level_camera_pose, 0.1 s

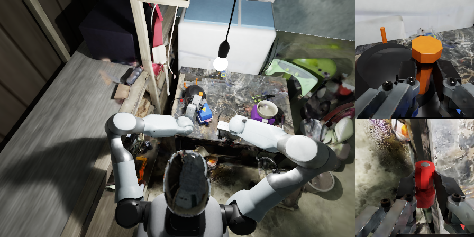R 288 1125 521, 2 98 18, 33 -18 93, 20. L 140 1009 791, 37 24 90, 91 7 -40, 16. Camera 1188, -1 85 52, 100 1 0
R572781380502598518533482593020 L535752448537524590591507460016

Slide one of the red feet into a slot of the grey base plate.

R565780375488593535548475584007 L533748452538525589592503461000
